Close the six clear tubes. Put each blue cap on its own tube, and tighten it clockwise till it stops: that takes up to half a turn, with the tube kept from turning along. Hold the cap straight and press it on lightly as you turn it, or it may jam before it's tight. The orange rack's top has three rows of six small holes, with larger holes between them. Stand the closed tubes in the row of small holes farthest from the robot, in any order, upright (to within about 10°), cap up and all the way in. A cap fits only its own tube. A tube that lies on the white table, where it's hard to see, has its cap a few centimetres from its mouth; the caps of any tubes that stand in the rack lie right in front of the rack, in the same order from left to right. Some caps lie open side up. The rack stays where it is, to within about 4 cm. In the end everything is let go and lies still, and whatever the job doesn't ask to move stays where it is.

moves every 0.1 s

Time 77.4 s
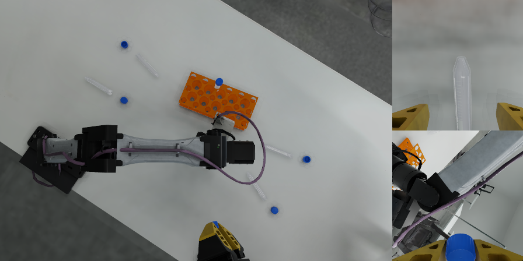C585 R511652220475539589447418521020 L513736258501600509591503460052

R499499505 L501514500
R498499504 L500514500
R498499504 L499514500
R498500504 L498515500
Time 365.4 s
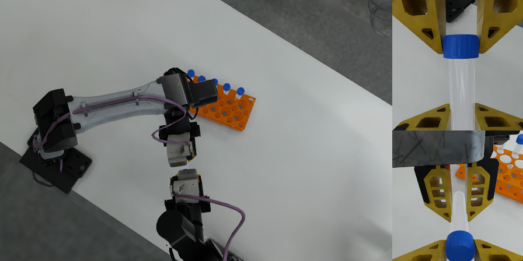C585 R496701239491562578599498513020 L495706249514561422401504485013

R502497502498526532490 L503493496499501496490
R502495500498525531490 L503494497500501496490
R502493498499523528490 L503496499501501497490
R503492498499520524490 L503497500501501496490
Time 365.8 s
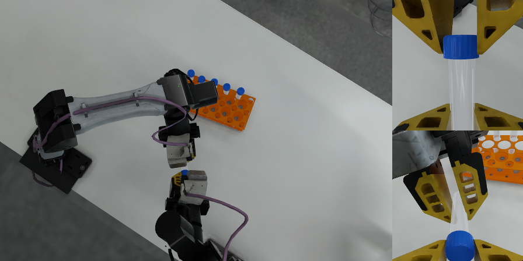C585 R494701238490562577598521496020 L495707248512562422401502486013

R504492499498530537490 L505496501501501495490
R505492501497540551490 L506496502501500494490
R505492501495549562490 L506496503501500494490
R506492502495553568490 L507496503501500494490
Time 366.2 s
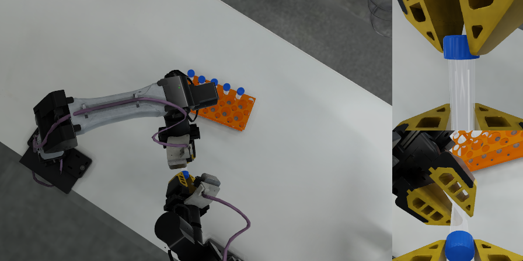C585 R493701238488562578577555468020 L495707248512562422401502487013

R506492502495554570490 L506496503501500494490
R506492501494555571490 L506496503501500495490
R506491500496541552490 L506496504501500495490
R506490498498527532490 L505495504501500495490
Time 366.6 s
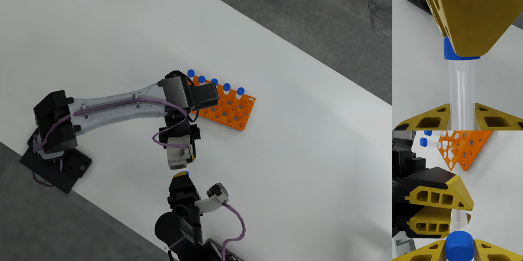C585 R492700239488560579525579444020 L495707248512562422401503487013

R506490498500516517490 L505496504501500495490
R506490498500511510490 L505496504501500495490
R507490499501509508490 L506496505501500495490
R507491500501509507490 L506496506501500494490
